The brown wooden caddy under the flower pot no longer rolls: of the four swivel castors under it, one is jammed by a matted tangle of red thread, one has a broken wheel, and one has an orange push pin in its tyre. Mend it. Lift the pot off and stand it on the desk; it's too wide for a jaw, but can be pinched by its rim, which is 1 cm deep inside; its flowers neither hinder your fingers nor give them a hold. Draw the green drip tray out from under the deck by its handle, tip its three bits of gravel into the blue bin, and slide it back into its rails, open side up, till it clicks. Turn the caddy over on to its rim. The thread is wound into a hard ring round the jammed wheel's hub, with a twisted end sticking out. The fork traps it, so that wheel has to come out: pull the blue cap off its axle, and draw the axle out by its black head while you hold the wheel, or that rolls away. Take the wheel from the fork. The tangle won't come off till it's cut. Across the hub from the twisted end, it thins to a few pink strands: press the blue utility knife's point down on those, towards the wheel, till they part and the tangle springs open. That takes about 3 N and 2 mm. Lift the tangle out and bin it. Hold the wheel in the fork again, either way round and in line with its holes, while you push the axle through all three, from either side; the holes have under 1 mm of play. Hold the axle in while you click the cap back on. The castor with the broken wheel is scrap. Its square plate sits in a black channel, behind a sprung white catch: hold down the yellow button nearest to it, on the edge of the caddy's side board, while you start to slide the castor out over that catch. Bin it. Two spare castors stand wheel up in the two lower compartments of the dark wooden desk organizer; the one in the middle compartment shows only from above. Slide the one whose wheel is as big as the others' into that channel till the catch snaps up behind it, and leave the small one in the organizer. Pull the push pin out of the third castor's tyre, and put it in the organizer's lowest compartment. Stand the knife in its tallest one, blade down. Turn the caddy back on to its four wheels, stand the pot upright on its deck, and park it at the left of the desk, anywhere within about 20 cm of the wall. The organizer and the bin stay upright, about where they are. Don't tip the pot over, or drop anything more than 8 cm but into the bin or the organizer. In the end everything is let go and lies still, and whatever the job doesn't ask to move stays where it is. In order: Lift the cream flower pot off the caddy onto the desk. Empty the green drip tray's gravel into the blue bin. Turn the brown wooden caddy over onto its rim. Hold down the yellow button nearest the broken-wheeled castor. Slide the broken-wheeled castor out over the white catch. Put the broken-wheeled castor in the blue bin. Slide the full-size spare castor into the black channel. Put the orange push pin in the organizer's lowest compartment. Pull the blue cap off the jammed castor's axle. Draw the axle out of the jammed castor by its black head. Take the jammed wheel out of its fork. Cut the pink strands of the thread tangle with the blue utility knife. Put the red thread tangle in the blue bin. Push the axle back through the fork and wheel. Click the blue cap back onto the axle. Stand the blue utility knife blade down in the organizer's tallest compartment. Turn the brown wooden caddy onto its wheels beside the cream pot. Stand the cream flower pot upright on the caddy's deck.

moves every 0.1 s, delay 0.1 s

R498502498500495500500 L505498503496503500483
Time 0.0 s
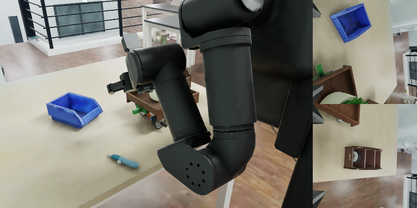C528 R562586517443560556569499572107e644578436 L472585449460558571587500549107e528580349

R496503496500491499500 L510495507492506500483
R496507494500486498500 L515488513492510503460
R497505496500490499500 L508490509493506502469
R498507496499489497500e525488523 L508492507487507501479e414481515
R493507492499484498495e530483532 L513488510483510501467e393465520
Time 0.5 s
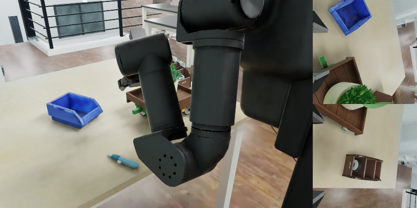C528 R558588513433561542553500585107e653574443 L478585453466565568592506540064e509578355

R496507497501482497495 L518483512479514501471e376444524
R495509493500481497494 L520482511475516501470e372428533
R494509493500482497500 L518486506470515502485e378412542
R493510491499481497500 L515491504468514503492e395403551
R492509491499481498500 L511495504470512505500e422405556
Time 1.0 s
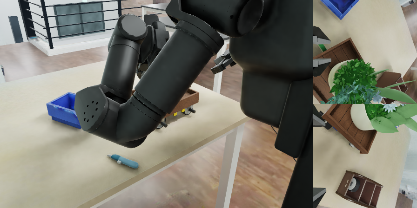C528 R555591510425563521526498597101e664566457 L490578461481577561598510518027e478563365

R493508493500482498500 L515498510473512506500e449417563
R494508493500482498500 L520500516477513506500e470429570
R497506497500489498500 L513500513485508505500e484450548
R497506498500490498500 L514501515489507504500
R494505494500486498500 L522505517488509502500
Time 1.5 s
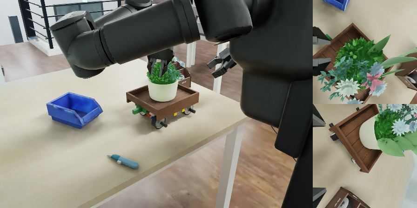C528 R551594505424565497496500600100e668557472 L500578467486593533598517495026e459532392

R496505497500489498500 L522504516490508501500
R496505497500489499500 L519503516491507502500
R495505495500487499500 L520504516490508501500e513473542
R496505497500488498500 L521504516491508501500e515471540
R497503499501494499500 L508501510495504502500
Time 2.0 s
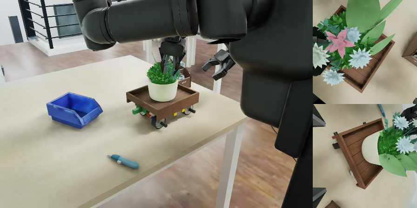C528 R549596502428566479473501596100e666553480 L512580475489598518596515477026e464523412

R499501502 L507501507495503501500
L509502507495504501500
L511502508496504501500e511476520
L509502506496503500500e509472516
L502499506497502502500
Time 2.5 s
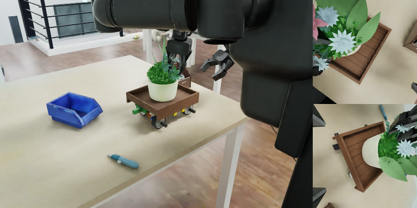C528 R549596502428567479472500596100e666553482 L517581478490599511595513471026e469516422

L502501504497502502500
L504501503498502501500
L505501503498502500500e508484509
L505501503497502500500e509482510
L501499505
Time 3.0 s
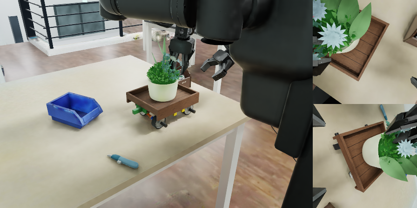C528 R549596503428567479472500596100e666553482 L519581480489599507594512467026e473510427

hold
hold
hold
hold
L500509500
L500516500
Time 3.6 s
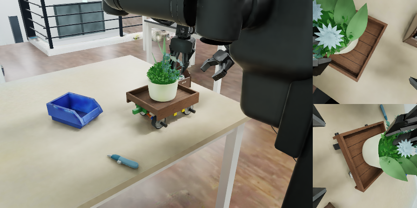C528 R549596503428567479472500596100e666553482 L519582481489599506593513467026e474508428

L501519499
L501511499
L501509499
L501509500
L501510500
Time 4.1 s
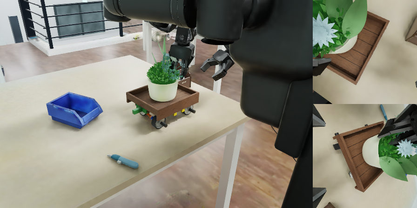C528 R549596503428567479472500596100e666553482 L519589481488599506593513466026e474512428

L501508500
L501507500
L501507500
L501507501
L501506501
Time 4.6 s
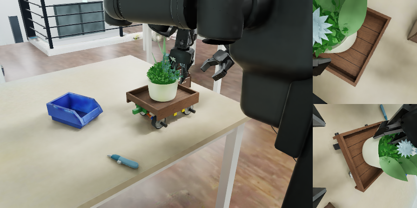C528 R549596503428567479472500596100e666553482 L519592481488599506593513466026e474515428

L501503500
hold
L501500500500500499474
L501500500500500499474
L500500501500500500484
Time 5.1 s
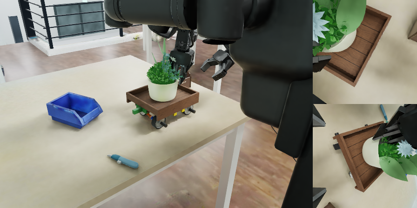C528 R549596503428567479472500596100e666553482 L519593481489599506593512466007e475516429

L500500501500500500494
L500500500500500500493
L500500500500500500493
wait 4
L500497500
L500493500
L499479500
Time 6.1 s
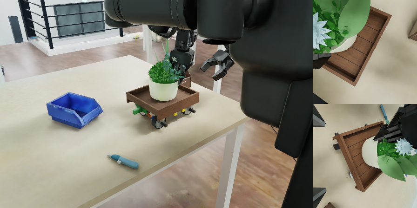C528 R549596503428567479472500596100e666553482 L520592480490599505593511466007e474514428

L497466501
L496473502
L484486495502499501493
L474492485
L472492485501498501493
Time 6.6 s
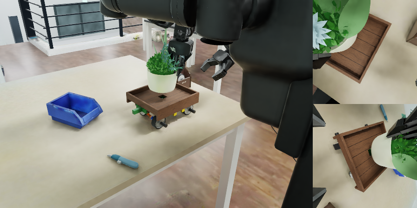C528 R549596503428567479472500596100e666553482 L516583478489599505594512467007e472509426

L474494485501498500493e483490478
L471497483501498500493e483492475
L465498481501497501493
L478498487
L479498487
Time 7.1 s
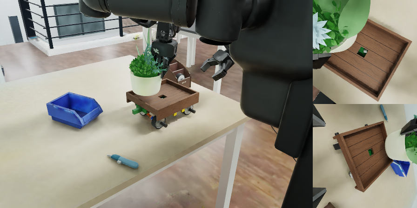C528 R549596503428567479472500596100e666553482 L501582469489599505595512471007e462507412

L475498484500499500493
L467499481500497500493
L479499488
R497501497500499499500 L479498488501498500493
R494501494501498498500 L475498484e492495476
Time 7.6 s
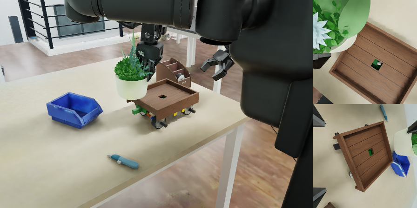C528 R549597503429567479472500596100e665553482 L490582462489599504596512473007e458508402

R491501492501497498500 L468499481501497500493e491495471
R492499494501497499500 L478497488
R490499492501497498500 L478498488
R487500489502496496500 L474498485501499501493
R484499486502495497500 L468499481500497501493
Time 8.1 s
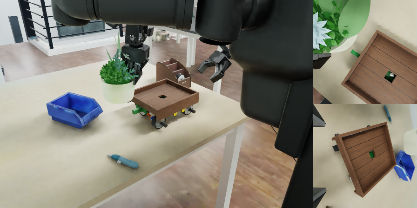C528 R545598499434572478468499595100e660554486 L475582453488599504596513476007e454507390

R488498490502496498500 L480498487e497494482
R488499490502496498500 L479498488501498500493e498493481
R486500488502495497500 L472497485501498501493
R484499486502495497500 L466498481501497501493
R488498490501496498500 L479498489
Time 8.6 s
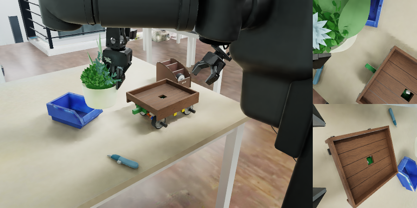C528 R540599495439576477462498593100e653556491 L464582445488599503597512479007e453507380

R488498490501496498500 L479498488501498500493e500493482
R487500489502496496500 L474498485e501489478
R485501487502495496500 L466497482501497501493
R488499490502496498500 L479497488
R489500491502496497500 L478500489
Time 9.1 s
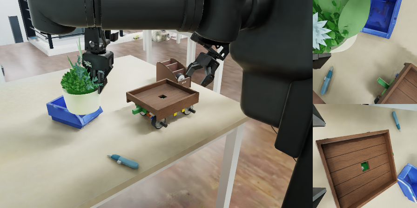C528 R534599491445580476456497590100e643558495 L451582437489599503598511483007e453506370

R487501489502496496500 L472502489501499501494
R483500487502495496500 L467503485501497501494e503493481
R489500491501496498500 L482502491e502490489
R489500492501496498500 L477502492500498502494
R488502490502496496500 L470506493
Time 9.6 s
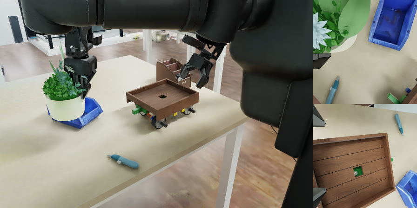C528 R529600486452584475451497587100e633558499 L440584431489599503598511485007e454505362

R484500487503495496500 L464509489500497501493
R484500487503495496500 L466511491500497500493
R484501487502495495500 L465512494501497501493
R485501487502494495500 L465513495501497501493
R490500492502496498500 L478509496
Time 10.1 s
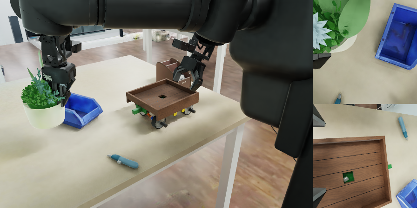C528 R522601481461589475444498583100e620557503 L423589427488599503599512489007e455505361

R490500493502497498500 L479511497
R488502491502496496500 L474515501500499500493
R485501487502495496500 L466518499499497501493
R490500492502497497500 L477513498
R490500492502497497500 L477513499500498500493
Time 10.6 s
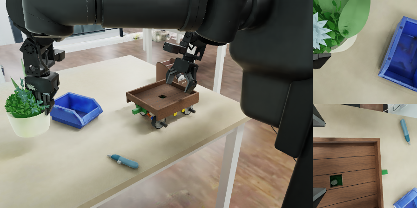C528 R517602476467591476439499579100e609554504 L410596426488599503599512493007e454507365

R488501491503496496500 L473516500500498500493
R487501488502495496500 L469517498
R490501492502496497500 L477513498500498501493
R495500496 L486514499
R499500498 L493516500
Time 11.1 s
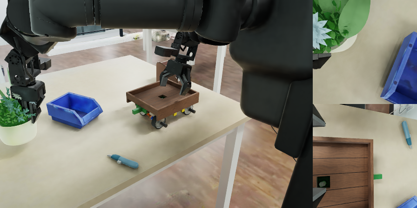C528 R512603473474594477434500575100e599552505 L399603426488599502599512496007e453510371

L496515502
L496512501
L496509502
L496507502
L497506502
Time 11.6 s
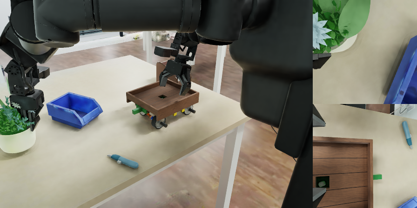C528 R512603472474594478434500575100e599551505 L397610426488599502599512496007e453513374

L497505502
L497505502
L497505502
Re499495503 L498503502
Re499495503 L499501502500499500519
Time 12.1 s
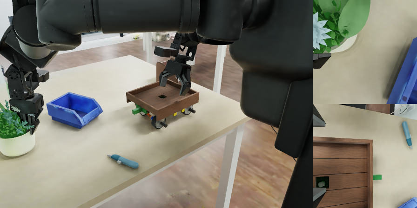C528 R512603472474594477434500575100e599551505 L396613425488599502599512496007e453515376

R499499503 L499499502500500500519
R500500502 L500499502500500500515
hold
hold
hold
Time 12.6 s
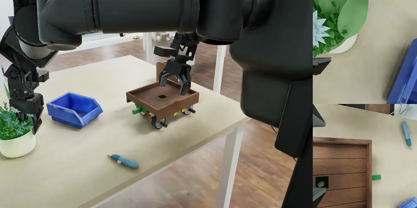C528 R512603472474594478434500575100e598550505 L396613426488599502599513497024e453514376

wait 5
L500486500
L500473500
L504466503503502499500
L509467504505503498500
L519481507509506495500
L528494511513509493500
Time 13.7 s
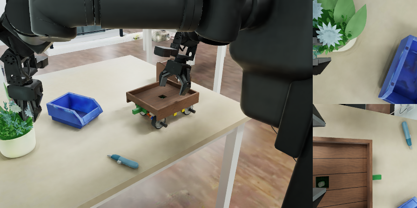C528 R512603472474594478434500575100e598550505 L399601428491599507599510494024e453510370

L532502511514510492500
L533503512514509492500
L533504512514509491500
L534505510513510491500
L533505510513510492505
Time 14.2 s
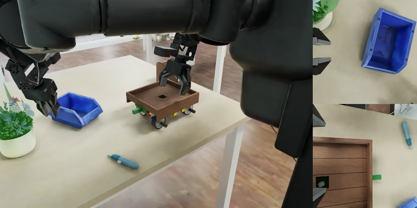C528 R512603472474594478434500575100e598550505 L414601434507595532598500479024e455512357

L534505511513510492505
L534505510513509491505
L534506509513509491500e504512490
L533507508513509491500e504513493
L533507508513509492500
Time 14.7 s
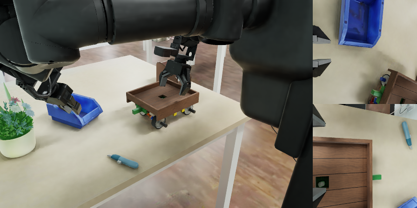C528 R512603472474594478434500575100e598550505 L433602442530580553591493459029e457516351

L533506508513510492500
L533506508513510491500
L533508507512509491500
L534509507512509492500
L534508508512510492500
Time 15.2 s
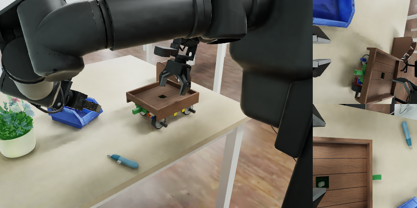C528 R512603472474594478434500575100e598550505 L447603448547561563583494444029e457522353

L534509508512510491500
L520508503506506495500
L518508501505505496500
L519503504508506495500
L522505505508506494500
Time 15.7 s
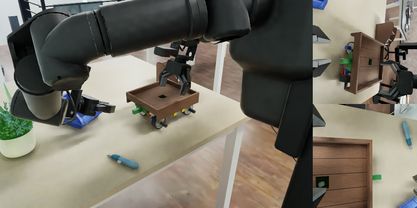C528 R512603472474594478434500575100e598550505 L461605452563542565573496432029e457529360

L512505502504503497500
L510504501503503498500
L510501502504503498500
L512502502504503497500e504513504
L509502501503503498500e504512502
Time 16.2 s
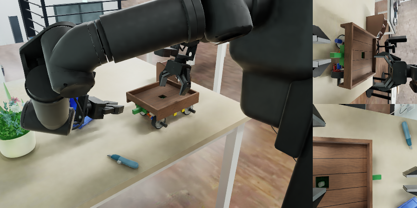C528 R512603472474594478434500575100e598550505 L467606454568533565569498428029e458535365

L508502501503502498500
L507501502503502498500
L507502501502502498500
L507501501503502499500
L505501500
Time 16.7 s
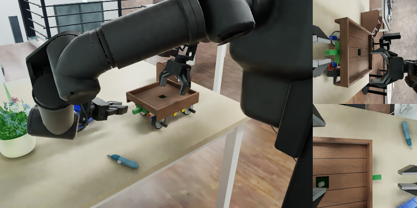C528 R512603472474594478434500575100e598550505 L470606455571528564567500425029e460539367

L503501500
hold
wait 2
R500508501 L508510506500501499500
R500514501501501499500 L514518511
R501517502 L516520512501501499500
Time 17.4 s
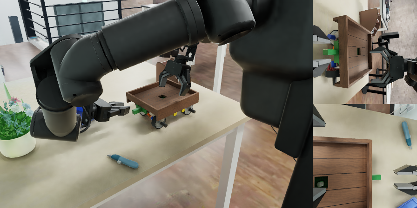C528 R512604472474594478434499575100e599550505 L472608457572527564566501425029e460542369

R500512500 L510516508
R500511500 L510510507
R500511500 L509505507
R500510501 L509504506
R500508501 L508504505
